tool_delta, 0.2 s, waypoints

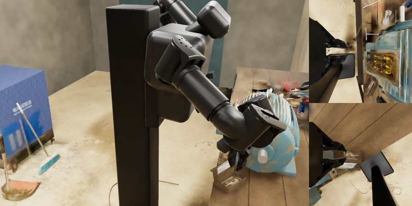R 354 750 984, 4 99 17, -62 -11 78, 25. L 254 677 1394, 31 94 -12, -36 0 -93, 24. Camera 861, 0 42 91, 100 0 0

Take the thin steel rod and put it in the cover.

done
